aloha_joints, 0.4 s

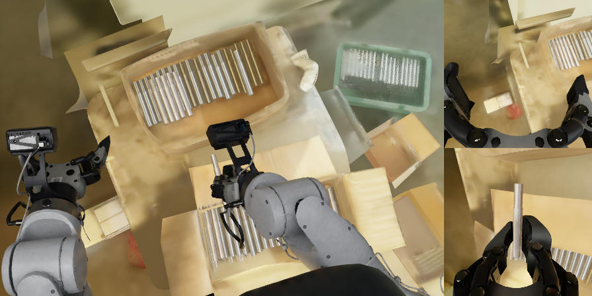R joints -83 -87 58 -117 -82 36 84, 340 -2 130, 36 33 -87, 3 -94 -35, 11. L joints 89 -85 -93 -127 77 -7 -63, 457 233 245, 81 -15 -56, -16 -99 2, 121. Camera 227 28 1170, 16 -4 -99, -26 -97 0
[1.558, -1.480, -1.619, -2.221, 1.345, -0.115, -1.101, 1.00, -1.446, -1.522, 1.014, -2.042, -1.425, 0.629, 1.474, 0.09]

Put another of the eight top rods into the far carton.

[1.558, -1.480, -1.619, -2.221, 1.345, -0.115, -1.101, 1.00, -1.046, -1.646, 1.107, -1.566, -1.325, 0.489, 1.437, 0.00]
